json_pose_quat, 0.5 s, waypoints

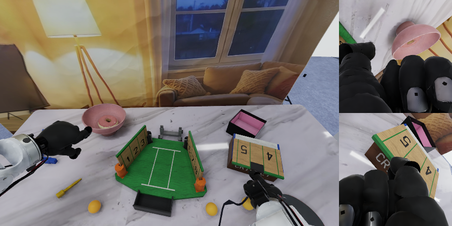R 400 -287 108, 100 0 -1, 1 7 100, 0, tips -42 -125 185, -36 -129 187, -50 -116 104, -25 -109 113, -14 -106 107. L 464 294 195, 26 -14 -96, 96 -11 27, 32, tips -24 117 209, -10 147 210, -23 116 122, -2 109 119, 11 106 111. Camera 164 -9 619, 72 1 -69, 0 -100 -2
{"right": {"position": [0.400, -0.287, 0.108], "rotation": [0.516, 0.485, 0.521, 0.477], "gripper": 0.000, "thumb": [-0.042, -0.125, 0.185], "index": [-0.036, -0.129, 0.187], "middle": [-0.050, -0.116, 0.104], "ring": [-0.025, -0.109, 0.113], "little": [-0.014, -0.106, 0.107]}, "left": {"position": [0.464, 0.294, 0.195], "rotation": [0.140, 0.744, 0.652, 0.052], "gripper": 0.032, "thumb": [-0.024, 0.117, 0.209], "index": [-0.010, 0.147, 0.210], "middle": [-0.023, 0.116, 0.122], "ring": [-0.002, 0.109, 0.119], "little": [0.011, 0.106, 0.111]}}

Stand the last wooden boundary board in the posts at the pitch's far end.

{"right": {"position": [0.414, -0.291, 0.084], "rotation": [0.517, 0.525, 0.478, 0.477]}, "left": {"rotation": [0.139, 0.744, 0.652, 0.051], "gripper": 0.034, "thumb": [-0.023, 0.118, 0.209], "index": [-0.010, 0.147, 0.209]}}
